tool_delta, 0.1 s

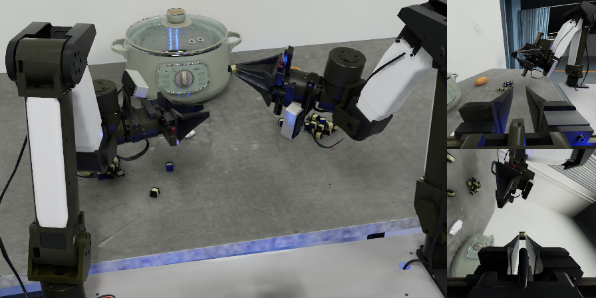R 33 526 1094, -95 -16 26, 6 -94 -34, 12. L -42 590 1058, 92 0 38, 38 1 -92, 26. Camera 748, 0 53 85, 100 0 0

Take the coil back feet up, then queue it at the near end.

R489514502496496488488 L500500500500500500501
